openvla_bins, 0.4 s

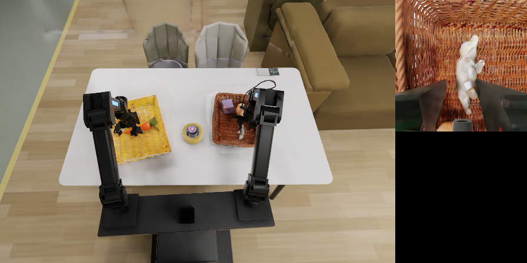R 257 -16 1156, -13 63 77, -99 -15 -4, 41. L -321 -21 1163, 26 37 89, 34 83 -44, 61. Camera 1052, 0 -47 -88

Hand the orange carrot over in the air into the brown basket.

129 111 102 128 128 128 113 129 130 132 128 128 128 164
